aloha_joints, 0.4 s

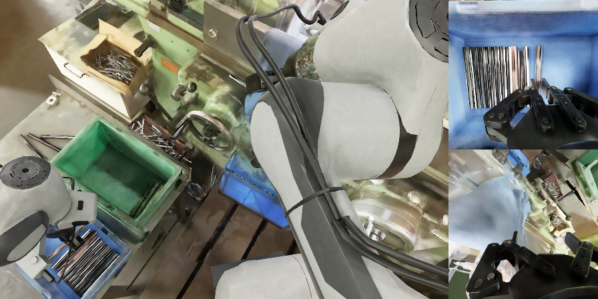R joints -4 -62 -8 -161 -2 127 -10, 350 -360 401, 48 2 -88, -1 100 2, 88. L joints -30 -1 -8 -168 2 155 9, 217 140 30, -14 16 -98, 77 63 -1, 17. Camera 45 -143 848, 39 -18 -90, -21 -97 11
[-0.526, -0.013, -0.145, -2.932, 0.040, 2.709, 0.151, 0.19, -0.067, -1.090, -0.133, -2.807, -0.043, 2.220, -0.168, 1.00]

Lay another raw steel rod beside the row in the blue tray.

[-0.518, -0.331, -0.087, -2.840, 0.018, 2.310, 0.463, 0.35, -0.067, -1.090, -0.133, -2.807, -0.043, 2.220, -0.168, 1.00]
